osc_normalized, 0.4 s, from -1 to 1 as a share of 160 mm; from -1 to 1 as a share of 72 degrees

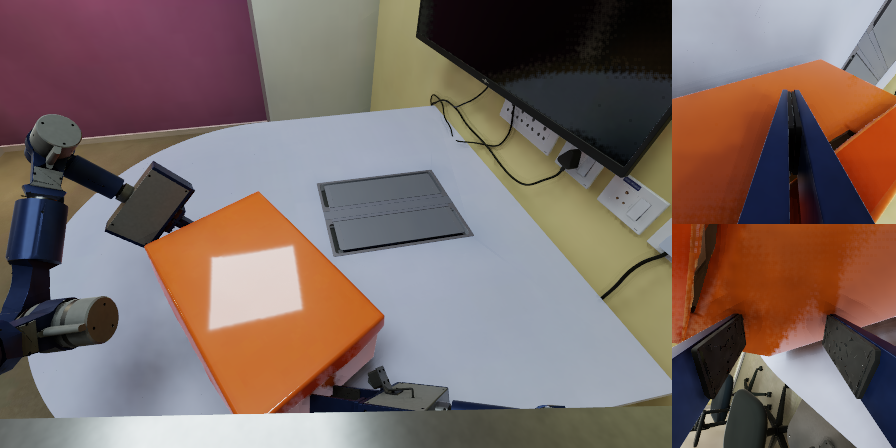R 267 7 104, 25 87 -43, 41 -50 -76, 60. L 598 277 135, 8 -63 -77, 52 -63 57, 0. Base. Head 0 45. Camera 114 -3 668, 69 -1 -72, -2 -100 0

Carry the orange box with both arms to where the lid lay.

[0.000, 0.000, 0.000, 0.000, 0.000, 0.000, -0.40, -0.002, 0.002, -0.002, 0.000, 0.000, 0.000, 1.00, 0.038, 0.064, 0.032, 0.000, 0.000]
